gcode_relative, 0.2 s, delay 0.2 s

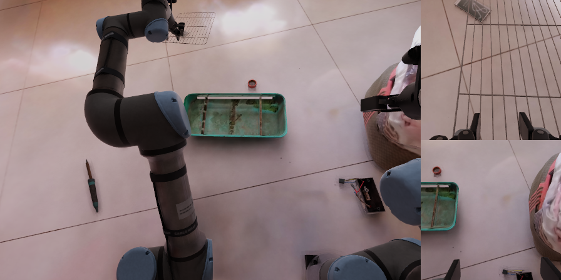R 369 -338 429, 47 1 -88, -2 -100 -2, 88. L 893 283 228, 34 1 -94, -7 -100 -4, 46. Camera 10 3 962, 46 11 -88, 4 -99 -11

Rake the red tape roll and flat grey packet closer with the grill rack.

T2 G91 G1 X1.5 Y4.0 Z-0.6 A0.0 B-0.4 C0.2 S5.2
